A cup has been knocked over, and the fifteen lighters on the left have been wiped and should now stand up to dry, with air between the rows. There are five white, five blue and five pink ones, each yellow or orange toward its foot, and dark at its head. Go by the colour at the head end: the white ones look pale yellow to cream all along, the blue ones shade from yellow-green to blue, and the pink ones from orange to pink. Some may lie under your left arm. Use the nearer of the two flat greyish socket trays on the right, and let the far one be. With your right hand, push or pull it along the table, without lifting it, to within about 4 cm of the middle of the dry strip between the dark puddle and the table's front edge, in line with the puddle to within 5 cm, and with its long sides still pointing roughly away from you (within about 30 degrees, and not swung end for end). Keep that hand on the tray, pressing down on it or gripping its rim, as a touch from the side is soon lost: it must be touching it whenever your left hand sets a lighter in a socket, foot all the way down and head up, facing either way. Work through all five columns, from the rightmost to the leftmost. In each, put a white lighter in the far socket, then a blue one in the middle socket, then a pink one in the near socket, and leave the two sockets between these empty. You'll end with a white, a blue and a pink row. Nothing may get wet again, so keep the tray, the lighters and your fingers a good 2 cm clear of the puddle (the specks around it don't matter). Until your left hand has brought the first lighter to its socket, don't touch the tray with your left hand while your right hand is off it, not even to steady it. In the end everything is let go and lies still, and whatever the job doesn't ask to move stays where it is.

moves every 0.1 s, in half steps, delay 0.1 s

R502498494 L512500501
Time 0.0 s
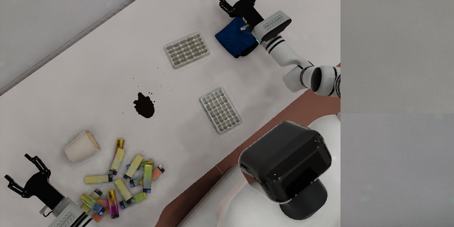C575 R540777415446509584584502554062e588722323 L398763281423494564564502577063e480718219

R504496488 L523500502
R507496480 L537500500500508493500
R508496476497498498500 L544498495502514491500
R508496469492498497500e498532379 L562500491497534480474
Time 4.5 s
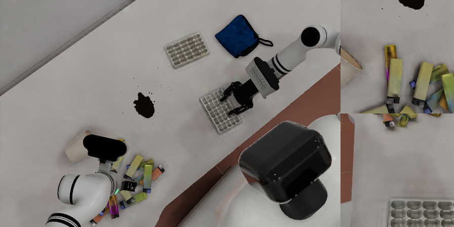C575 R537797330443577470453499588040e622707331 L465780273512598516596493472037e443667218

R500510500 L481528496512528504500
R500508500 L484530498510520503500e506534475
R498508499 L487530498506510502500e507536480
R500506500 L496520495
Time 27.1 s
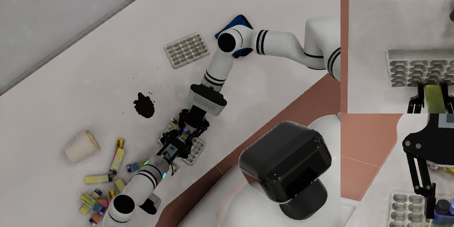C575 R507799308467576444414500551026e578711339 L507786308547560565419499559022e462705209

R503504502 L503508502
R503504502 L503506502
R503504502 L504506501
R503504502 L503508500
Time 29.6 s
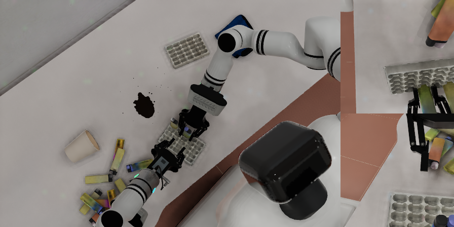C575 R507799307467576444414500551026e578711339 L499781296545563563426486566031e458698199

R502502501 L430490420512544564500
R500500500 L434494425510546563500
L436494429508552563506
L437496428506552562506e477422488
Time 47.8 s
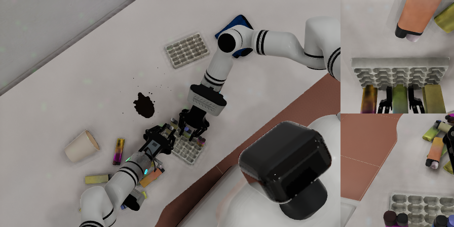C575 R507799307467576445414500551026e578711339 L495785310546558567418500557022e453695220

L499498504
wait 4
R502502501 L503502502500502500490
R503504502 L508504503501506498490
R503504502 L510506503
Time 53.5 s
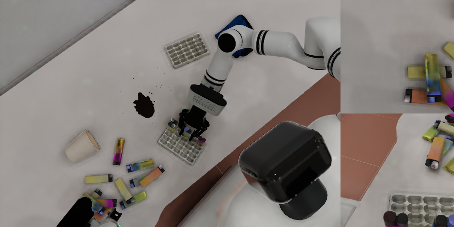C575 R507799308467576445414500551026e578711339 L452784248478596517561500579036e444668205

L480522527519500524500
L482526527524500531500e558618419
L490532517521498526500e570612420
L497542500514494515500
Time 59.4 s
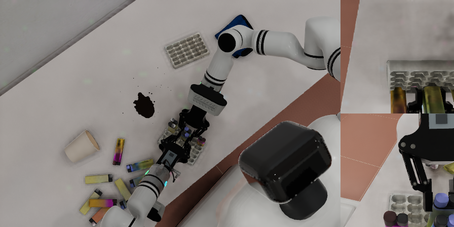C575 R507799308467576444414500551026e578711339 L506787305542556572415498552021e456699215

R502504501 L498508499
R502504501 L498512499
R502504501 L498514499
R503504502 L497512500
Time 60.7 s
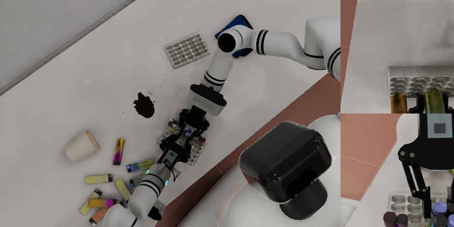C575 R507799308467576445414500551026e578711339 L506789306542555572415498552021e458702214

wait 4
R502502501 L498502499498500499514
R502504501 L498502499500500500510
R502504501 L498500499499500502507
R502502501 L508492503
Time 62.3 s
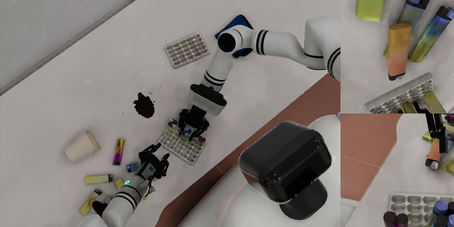C575 R507799308467576444414500551026e578711339 L489782294537567565443461573031e448685206

L448494483510552560500
L450496483508554559500
L448498486507558558506
L450498487506560555506
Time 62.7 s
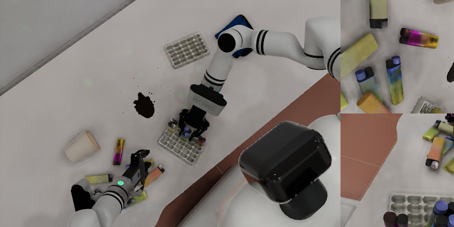C575 R507799308467576445414500551026e578711339 L480782289530576557490443581031e445676209

L449498492505560554500
L450500490504560551500
L453504490502570554500
L454506488499568552500
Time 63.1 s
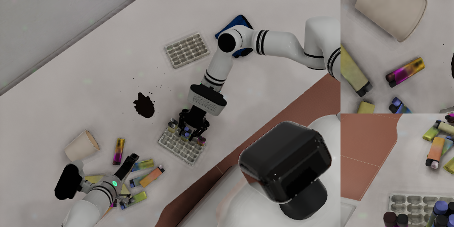C575 R507799308467576445414500551026e578711339 L469783286522585547551449569036e443668216

L457506490497576550500
L460506493497574548500
L469508494496568539500
L476512495494568535500
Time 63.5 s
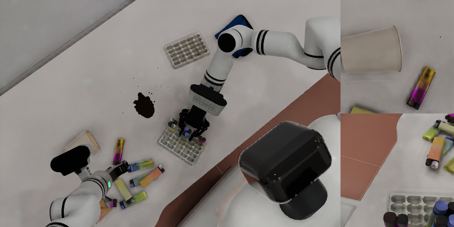C575 R507799308467576445414500551026e578711339 L459785283512593536592477531036e443665221

L480512497492556527500
L484512498493550522500e502520507
L491516498495534514500e502530497
L496524492496524509500
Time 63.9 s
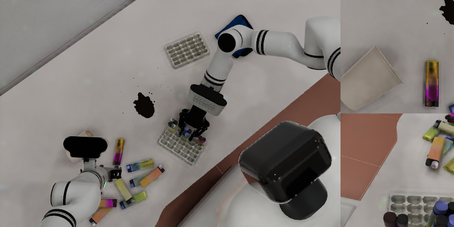C575 R507799308467576445414500551026e578711339 L453787282505596528600497492036e443666224

L502516494496512505500
L508504503
L506498505e501508496
L506500502e500508493
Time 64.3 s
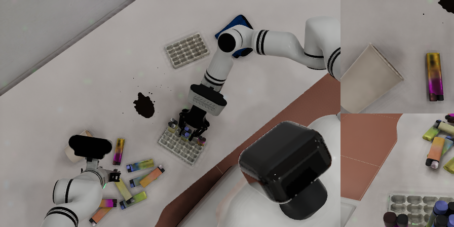C575 R507799308467576445414500551026e578711339 L452789281503597525599501484036e443669225

L508502499
L509502502
L505498506
L503498502
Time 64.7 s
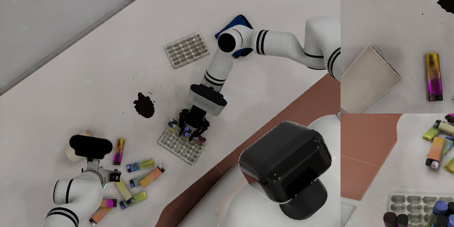C575 R507799308467576445414500551026e578711339 L453789281504597525599500484036e443669224

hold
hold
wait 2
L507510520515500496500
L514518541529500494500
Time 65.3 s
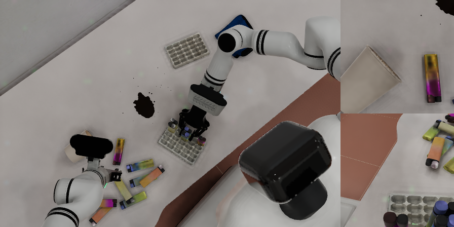C575 R507799308467576445414500551026e578711339 L453789283504596528599500483036e444671223

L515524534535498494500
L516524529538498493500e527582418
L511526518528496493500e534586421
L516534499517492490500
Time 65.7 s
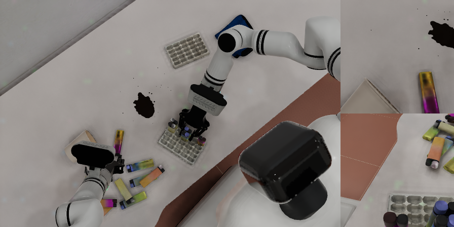C575 R507799308467576445414500551026e578711339 L455792292507586551598503481036e446682212

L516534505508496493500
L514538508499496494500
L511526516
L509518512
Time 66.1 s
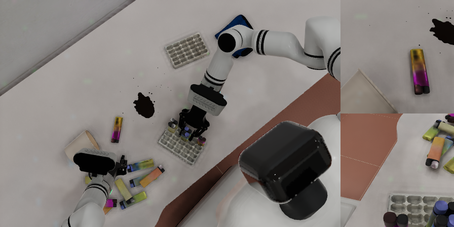C575 R507799308467576445414500551026e578711339 L456799293509583556599501484036e452693207

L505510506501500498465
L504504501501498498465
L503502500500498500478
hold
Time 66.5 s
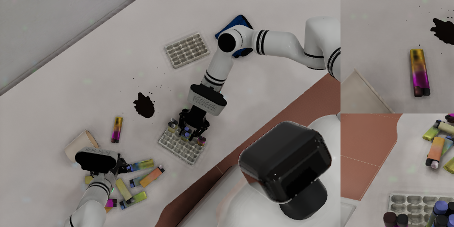C575 R507799308467576445414500551026e578711339 L457801294509582556599500485001e454695208

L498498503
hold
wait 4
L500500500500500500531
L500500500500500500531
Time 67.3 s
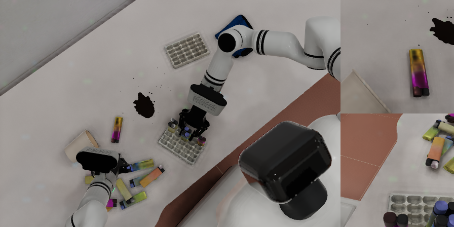C575 R507799308467576445414500551026e578711339 L457801294508582556599500484004e453695209

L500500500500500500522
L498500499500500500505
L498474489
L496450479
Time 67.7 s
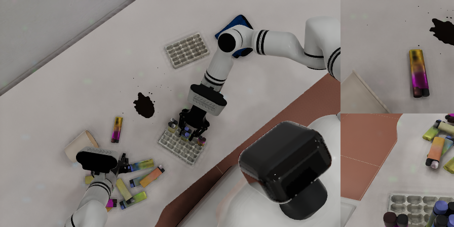C575 R507799308467576445414500551026e578711339 L458800293509582556599500485030e452693208

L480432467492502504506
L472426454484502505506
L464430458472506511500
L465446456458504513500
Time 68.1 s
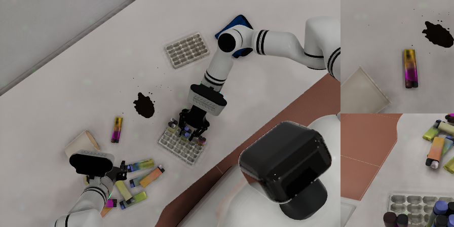C575 R507799308467576445414500551026e578711339 L457788285509588547599497486035e445677209

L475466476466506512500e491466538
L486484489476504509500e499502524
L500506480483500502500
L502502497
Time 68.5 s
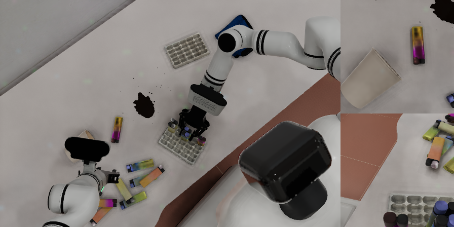C575 R507799308467576445414500551026e578711339 L453782279504596526599500485035e443668216

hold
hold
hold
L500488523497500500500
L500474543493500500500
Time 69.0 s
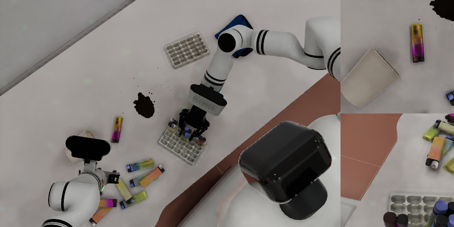C575 R507799308467576445414500551026e578711339 L452782280504597525599500485035e443668219

L502472567483500502500
L503480572474500505500
L514494575476502502500
L516508565479502502500
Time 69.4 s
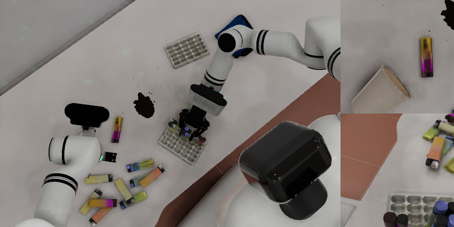C575 R507799308467576445414500551026e578711339 L450777292501599511599501486035e446668236

L515518546483500500500
L517520540490502500500
L514520525
L513516520
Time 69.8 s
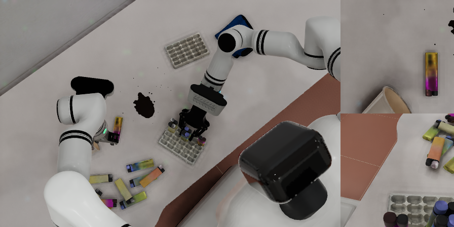C575 R507799308467576445414500551026e578711339 L451780300499600501599501486035e455673252

L506510509
L505504504
hold
hold
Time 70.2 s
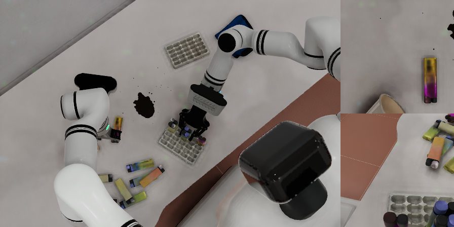C575 R507799308467576445414500551026e578711339 L452782303499600501599501486035e458675255

hold
L504514511507500498500
L509528522514500498500
L512534521525500496500
L510534520535500494500
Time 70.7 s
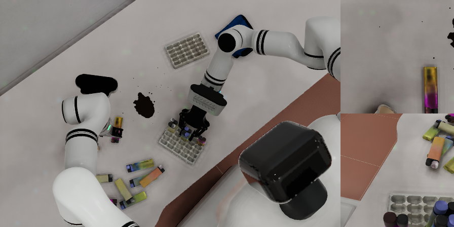C575 R507799308467576445414500551026e578711339 L454785307501600509599500485035e457677252

L498534516542498494500
L497538518548496493500
L499542514539498494500
L498544509526496495500
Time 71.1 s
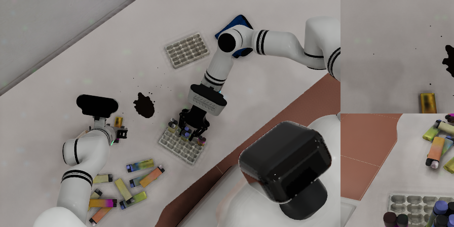C575 R507799308467576445414500551026e578711339 L456792312506592539599501484035e451685237

L507538510512496497500
L511536506
L508524509
L505518506
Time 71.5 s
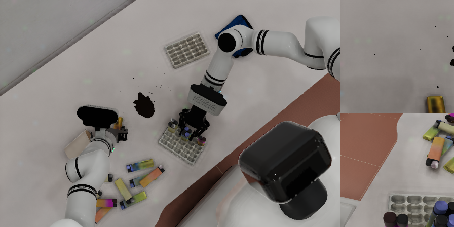C575 R507799308467576445414500551026e578711339 L455799314506588547599501486035e454692233

L504512501500500497465
L504506498500500497465
L502504497500498500479
L502504497500500500480
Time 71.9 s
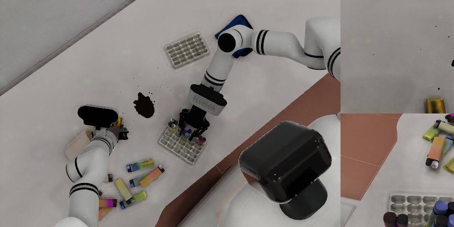C575 R507799308467576445414500551026e578711339 L456801315506588547599500486022e456695234

L501502496500502500479
L501502496
L501502496
L501502496
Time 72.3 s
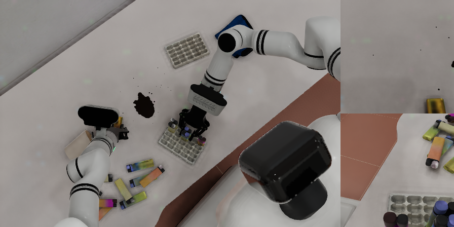C575 R507799308467576445414500551026e578711339 L456801316507588548599500486022e456695234

L501502496
L501502496
hold
hold
